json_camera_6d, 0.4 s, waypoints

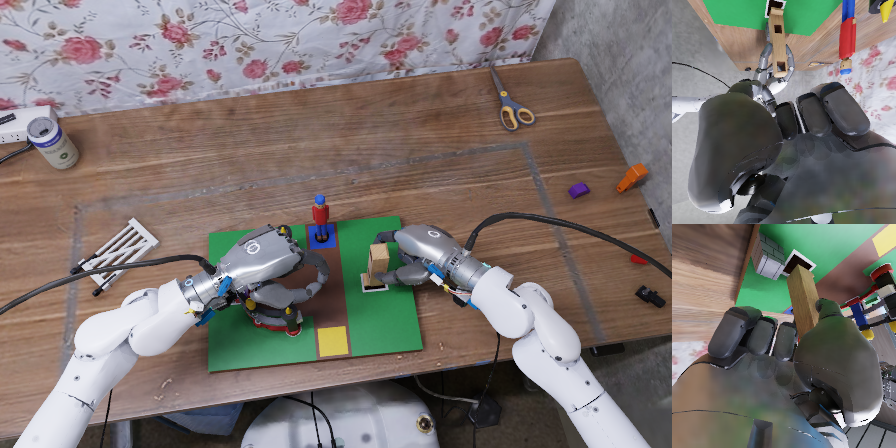R 80 79 1007, -49 44 75, 11 89 -45, 28, tips -67 -146 225, -65 -185 228, -24 -140 128, -9 -151 127, 10 -155 115. L -21 99 880, 65 37 66, 41 -91 10, 0, tips -58 169 201, -59 174 202, -31 151 116, -11 156 108, 6 158 101. Camera 1037, 0 -45 -89
{"right": {"position": [0.080, 0.079, 1.007], "rotation": [0.863, 0.143, 0.484, 0.106, 0.886, -0.451], "gripper": 0.028, "thumb": [-0.067, -0.146, 0.225], "index": [-0.065, -0.185, 0.228], "middle": [-0.024, -0.140, 0.128], "ring": [-0.009, -0.151, 0.127], "little": [0.010, -0.155, 0.115]}, "left": {"position": [-0.021, 0.099, 0.880], "rotation": [-0.637, -0.207, 0.742, 0.412, -0.906, 0.101], "gripper": 0.000, "thumb": [-0.058, 0.169, 0.201], "index": [-0.059, 0.174, 0.202], "middle": [-0.031, 0.151, 0.116], "ring": [-0.011, 0.156, 0.108], "little": [0.006, 0.158, 0.101]}}

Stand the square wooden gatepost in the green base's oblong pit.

{"right": {"position": [0.083, 0.084, 1.014], "rotation": [0.862, 0.144, 0.485, 0.099, 0.892, -0.441], "gripper": 0.000, "thumb": [-0.067, -0.146, 0.225], "index": [-0.065, -0.185, 0.228], "middle": [-0.024, -0.140, 0.128], "ring": [-0.009, -0.151, 0.127], "little": [0.010, -0.155, 0.115]}, "left": {"position": [-0.021, 0.099, 0.880], "rotation": [-0.638, -0.207, 0.741, 0.411, -0.906, 0.101], "gripper": 0.000, "thumb": [-0.058, 0.168, 0.201], "index": [-0.059, 0.174, 0.202], "middle": [-0.031, 0.151, 0.116], "ring": [-0.011, 0.156, 0.108], "little": [0.006, 0.158, 0.101]}}
